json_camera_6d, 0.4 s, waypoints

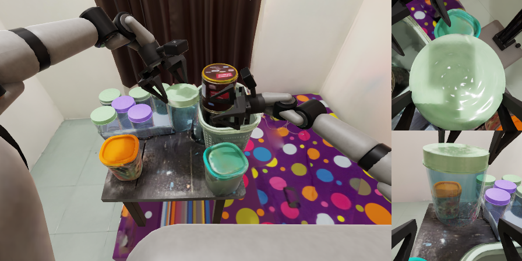R 57 -65 565, -99 10 8, -2 -72 69, 89. L -55 -108 535, 51 80 32, -56 59 -58, 85. Base. Camera 619, -1 -70 -72
{"right": {"position": [0.057, -0.065, 0.565], "rotation": [-0.130, -0.686, -0.716, -0.020, -0.720, 0.694], "gripper": 0.089}, "left": {"position": [-0.055, -0.108, 0.535], "rotation": [0.650, -0.115, -0.751, -0.561, 0.594, -0.576], "gripper": 0.085}, "base": [0.000, 0.000, 0.000]}

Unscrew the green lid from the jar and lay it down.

{"right": {"position": [0.007, -0.057, 0.565], "rotation": [-0.119, -0.686, -0.718, -0.033, -0.720, 0.694], "gripper": 0.090}, "left": {"position": [-0.060, -0.103, 0.536], "rotation": [0.657, -0.122, -0.744, -0.555, 0.590, -0.586], "gripper": 0.044}, "base": [0.000, 0.000, 0.000]}
